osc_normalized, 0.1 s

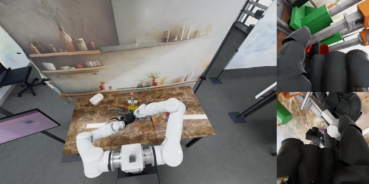R 397 22 172, 0 -2 -100, -11 -99 2, 18, tips 13 -127 205, 18 -156 187, -24 -127 100, -12 -128 91, 9 -120 81. L 491 14 81, 95 -10 -30, -10 -99 3, 10, tips -15 133 199, -9 145 188, -28 125 101, -16 123 93, 2 118 87. Camera -116 -40 1262, 62 -4 -79, -9 -100 -2

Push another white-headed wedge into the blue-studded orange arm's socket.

[0.000, 0.000, 0.000, 0.000, 0.000, 0.000, 1.00, 0.000, 0.000, 0.000, 0.000, 0.000, 0.000, 0.000, 0.000, 0.000, 0.000, 0.000, 0.000, 0.000, 0.000, 0.000, 0.000, -0.009, -0.002, -0.025, -0.001, -0.001, 1.00, 0.000, 0.000, 0.000, 0.000, 0.000, 0.000, 0.000, 0.000, 0.000, 0.000, 0.000, 0.000, 0.000, 0.000, 0.000]
